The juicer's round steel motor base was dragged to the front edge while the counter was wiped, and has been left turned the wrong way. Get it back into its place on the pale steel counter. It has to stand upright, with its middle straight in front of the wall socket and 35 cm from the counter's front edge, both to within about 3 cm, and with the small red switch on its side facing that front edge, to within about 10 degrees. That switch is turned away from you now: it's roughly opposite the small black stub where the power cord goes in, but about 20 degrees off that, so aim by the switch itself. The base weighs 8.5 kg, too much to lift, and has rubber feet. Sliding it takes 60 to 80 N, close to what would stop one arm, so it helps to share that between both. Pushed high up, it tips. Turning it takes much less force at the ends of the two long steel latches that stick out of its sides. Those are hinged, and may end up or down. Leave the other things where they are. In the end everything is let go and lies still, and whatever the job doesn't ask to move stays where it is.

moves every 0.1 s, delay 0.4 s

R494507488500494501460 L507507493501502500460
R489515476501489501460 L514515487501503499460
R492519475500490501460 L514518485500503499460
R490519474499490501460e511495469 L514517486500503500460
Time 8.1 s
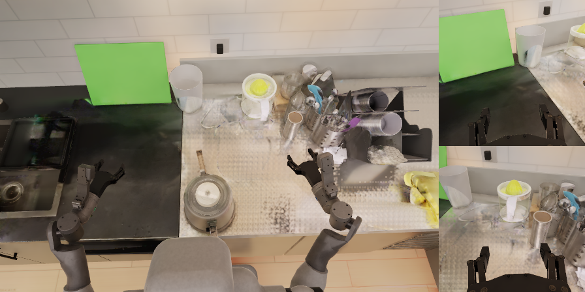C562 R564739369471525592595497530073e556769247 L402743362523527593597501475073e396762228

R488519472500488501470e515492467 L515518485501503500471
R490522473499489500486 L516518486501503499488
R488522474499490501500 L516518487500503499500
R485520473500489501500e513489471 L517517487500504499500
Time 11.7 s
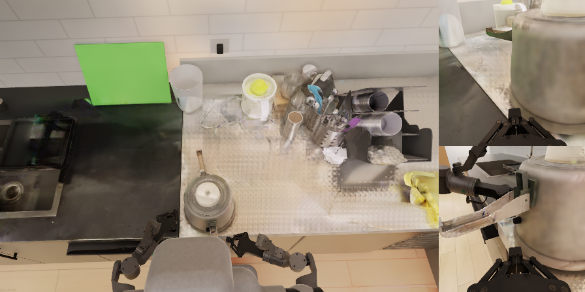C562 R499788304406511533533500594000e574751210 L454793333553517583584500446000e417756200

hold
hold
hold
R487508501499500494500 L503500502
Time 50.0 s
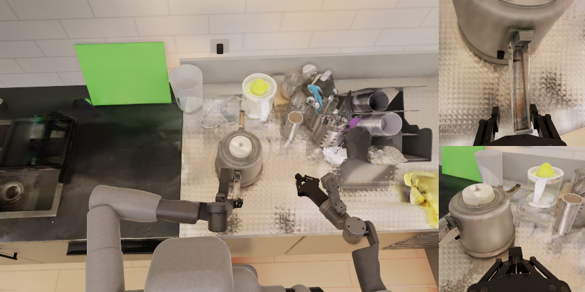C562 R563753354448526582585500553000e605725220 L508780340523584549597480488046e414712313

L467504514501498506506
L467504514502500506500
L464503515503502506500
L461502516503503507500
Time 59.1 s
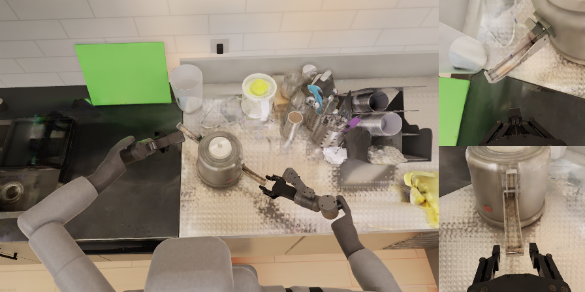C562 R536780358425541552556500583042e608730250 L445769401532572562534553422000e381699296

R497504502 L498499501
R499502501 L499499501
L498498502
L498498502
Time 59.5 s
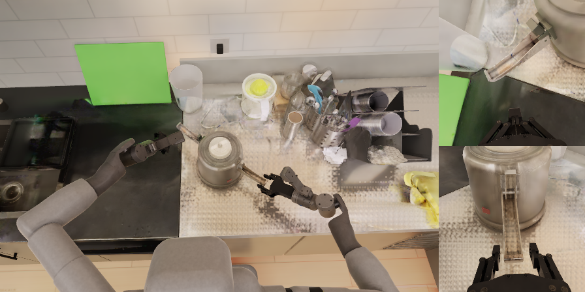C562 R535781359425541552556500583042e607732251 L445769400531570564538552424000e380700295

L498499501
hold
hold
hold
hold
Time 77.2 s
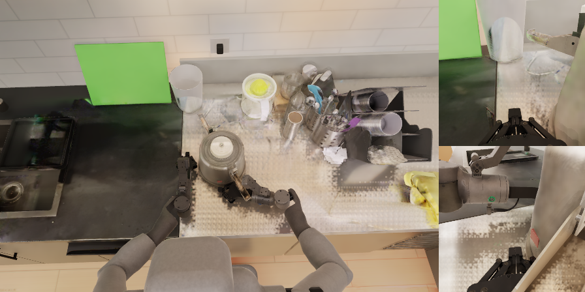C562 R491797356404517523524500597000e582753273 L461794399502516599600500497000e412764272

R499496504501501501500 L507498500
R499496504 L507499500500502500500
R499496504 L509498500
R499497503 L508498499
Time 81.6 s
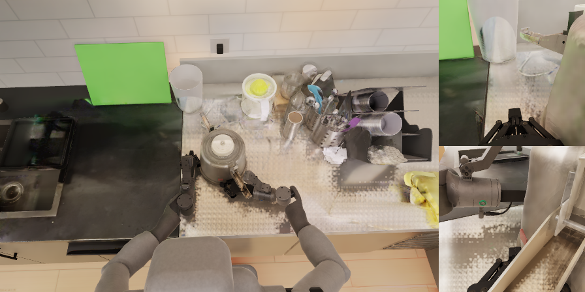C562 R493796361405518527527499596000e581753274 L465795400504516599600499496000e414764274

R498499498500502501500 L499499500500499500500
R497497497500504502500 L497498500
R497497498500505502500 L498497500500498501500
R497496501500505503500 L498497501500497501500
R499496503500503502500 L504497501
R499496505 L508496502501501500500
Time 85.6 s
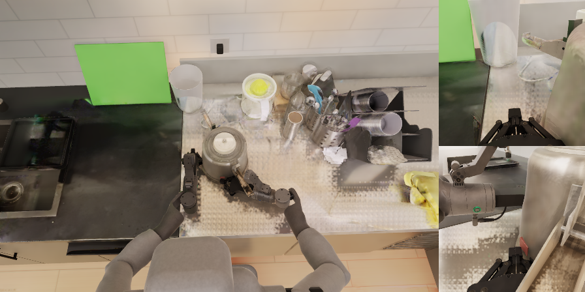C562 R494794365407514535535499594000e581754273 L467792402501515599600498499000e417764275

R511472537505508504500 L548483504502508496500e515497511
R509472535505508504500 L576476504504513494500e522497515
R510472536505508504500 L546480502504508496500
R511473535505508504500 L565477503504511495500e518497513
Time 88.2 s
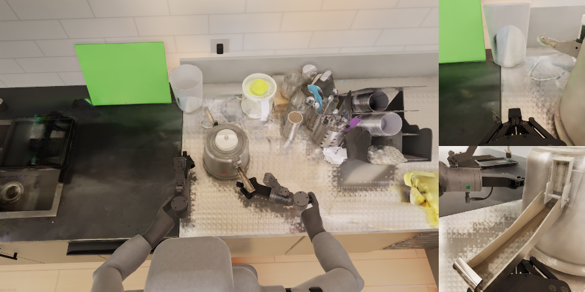C562 R515793358407514534535499594000e591748265 L455787395501516599600499499005e405763268

R535496493499504498500e512491482 L483485483498500500530
R534496494499505499500 L484485484498500500517e485496482
R533491495498506498540 L484485484e486496482
R532487496498507498540 L484485482499500500500
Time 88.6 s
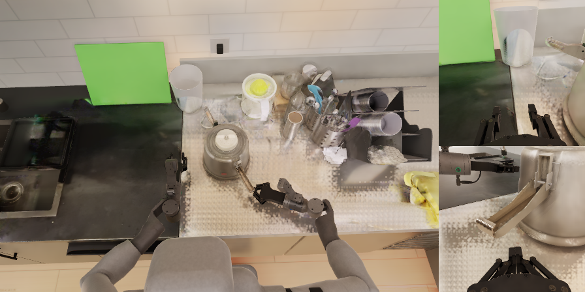C562 R529791354409516539539500592000e598743258 L449781388500518598600499500062e397761263

R530485497499507498540 L485486483498500501500
R528483497499508498540 L486485483
R527478497499509498531 L485485482499500500500
R524478496499508498519 L485486482498500500500
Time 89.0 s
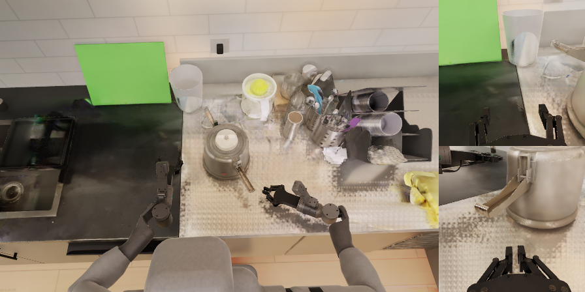C562 R542786353414519547548501588034e604736252 L442775382500521598600500500072e390758257

R521477496498509497506 L485485482
R520475497498510497500 L486484482499501500500
R516478495498508498500e512446502 L488486483
R509491494498504498500e505471500 L492491490
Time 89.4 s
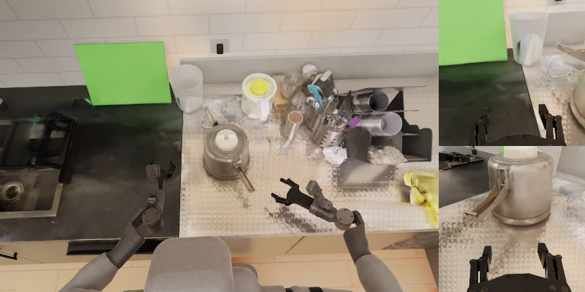C562 R552778352420520557558501582070e610723247 L437770376500523597600500500072e383754252

R507494494498503499500 L494493491499500500500
R508490497498505499500 L494493491
R509488499499506499500 L493492492499500501500
R508488500500505500500 L494495493
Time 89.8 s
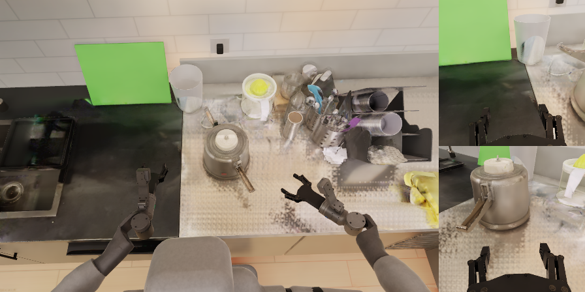C562 R559768352429523566568500573071e615707243 L432765370501524597600500499072e377747247

R506489500501503500500 L496495494e497496492
R505492500500503500500 L497496495
R504494500 L497497496499501500500
R504494500500502500500 L498497496
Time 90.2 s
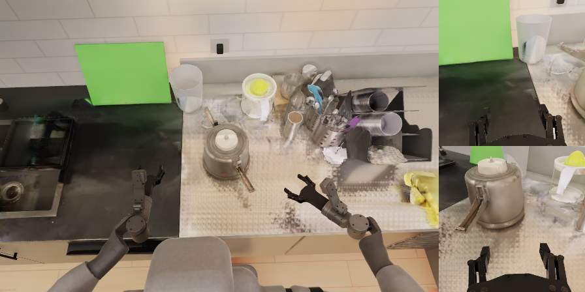C562 R562764352434525570573501569071e614708236 L429762367501525597600500499072e374745245

R504494500500502499500 L498497496
R504494500500503499500 L498497496
R503495500 L498498498
R501498499 L499499499
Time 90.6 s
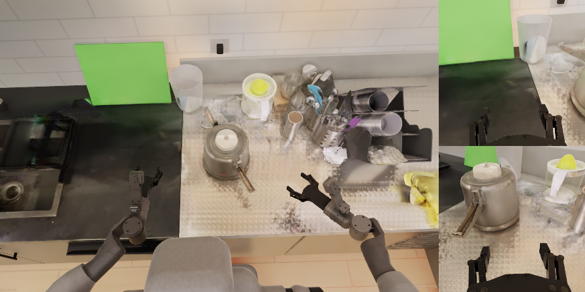C562 R564762352436526572575501566071e613709232 L428761365502526597600500498072e373743243

hold
hold
hold
hold
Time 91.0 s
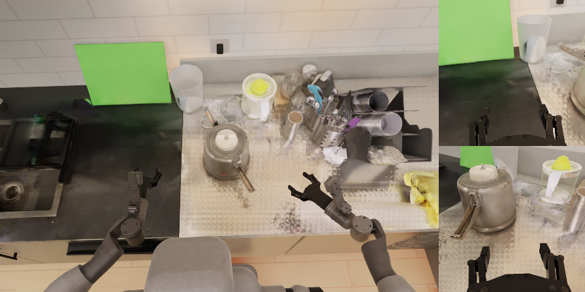C562 R564760352438526574576500565071e612710230 L428760364502526597600500498072e372742243

hold
hold
hold
hold
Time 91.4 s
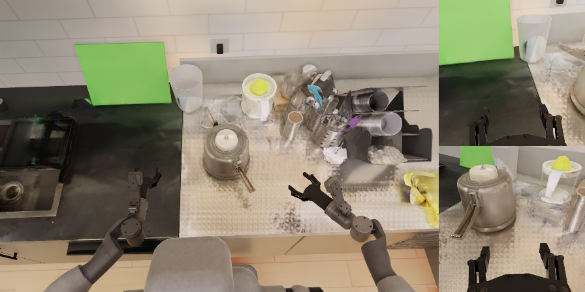C562 R565760352438526574576500564071e612710230 L428760364502526597600500498072e372742242

hold
hold
hold
hold
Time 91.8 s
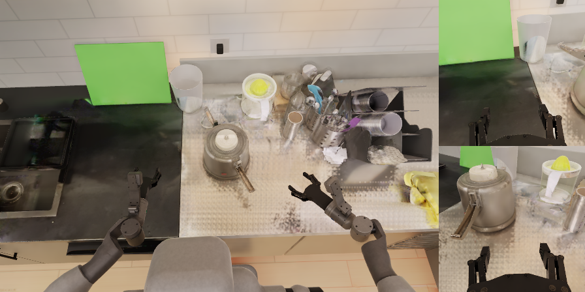C562 R565760352438526574576500564071e612710230 L428760364502526597600500498072e372742242

hold
hold
hold
hold
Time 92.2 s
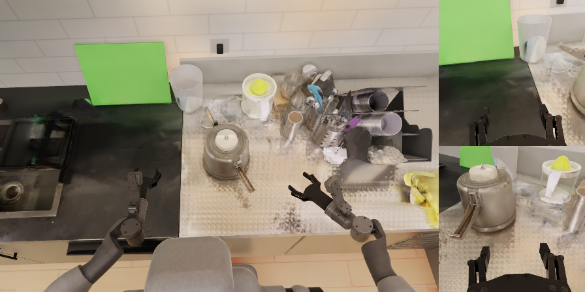C562 R565760352438526574576500564071e612710230 L428760364502526597600500498072e372742242

done
